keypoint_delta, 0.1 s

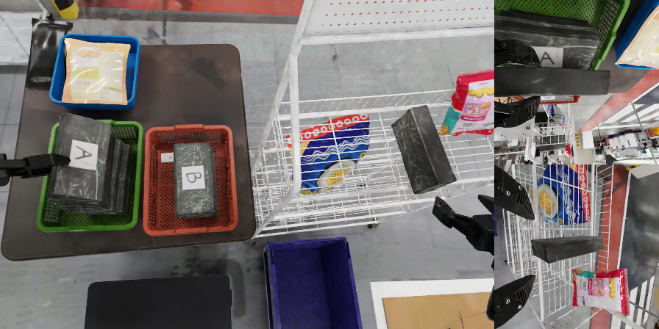R 553 686 177, 9 70 71, 99 -15 2, 92. L -390 795 264, 76 56 32, 58 -81 3, 47. Camera 867, 8 94 33, 100 -9 0

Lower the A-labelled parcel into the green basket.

R506499502505499500496504497 L498501501475537498525466501
